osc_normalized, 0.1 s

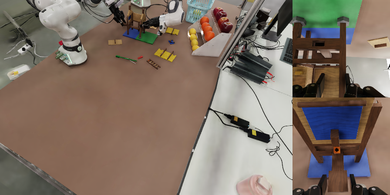R 79 -13 73, 61 6 -79, 11 -99 1, 41. L 274 -24 132, -90 -10 -42, 11 -99 0, 37. Camera 861 -1141 862, -23 53 -82, 88 47 6

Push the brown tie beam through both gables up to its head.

[0.001, 0.001, 0.002, 0.000, 0.000, 0.000, 0.07, 0.000, 0.000, 0.000, 0.000, 0.000, 0.000, 0.43]
